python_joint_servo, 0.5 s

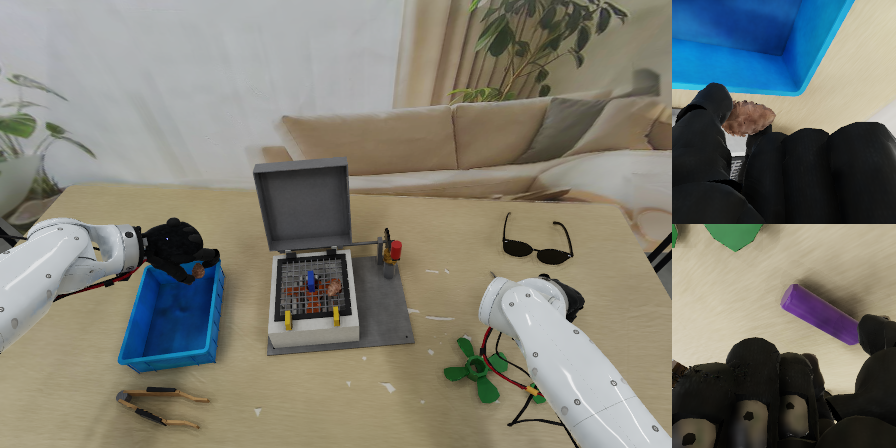R joints -81 -58 69 -89 -84 59 53, 463 -379 45, 29 8 -95, -28 96 0, 39, tips -23 -106 223, -16 -165 199, -1 -115 125, 6 -114 112, 16 -123 108. L joints 56 -40 -46 -69 67 -41 4, 517 294 122, -14 -20 -97, 84 -55 -1, 24, tips -6 127 208, 5 156 191, 0 121 121, 2 119 99, 18 123 95. Camera 87 -23 721, 68 5 -74, 1 -100 -5
right.servo_j([-1.422, -1.019, 1.200, -1.557, -1.472, 1.021, 0.928])
right.gripper.move(0.039)
right.move_thumb(-0.023, -0.106, 0.223)
right.move_index(-0.016, -0.165, 0.199)
right.move_middle(-0.001, -0.115, 0.125)
right.move_ring(0.006, -0.114, 0.112)
right.move_little(0.016, -0.123, 0.108)
left.servo_j([0.976, -0.699, -0.805, -1.209, 1.163, -0.718, 0.070])
left.gripper.move(0.024)
left.move_thumb(-0.006, 0.127, 0.208)
left.move_index(0.005, 0.156, 0.191)
left.move_middle(0.000, 0.121, 0.121)
left.move_ring(0.002, 0.119, 0.099)
left.move_little(0.018, 0.123, 0.095)

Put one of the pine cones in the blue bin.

right.gripper.move(0.042)
right.move_index(-0.016, -0.164, 0.199)
left.servo_j([0.985, -0.751, -0.738, -0.907, 1.411, -0.635, 0.400])
left.gripper.move(0.003)
left.move_index(0.005, 0.157, 0.191)
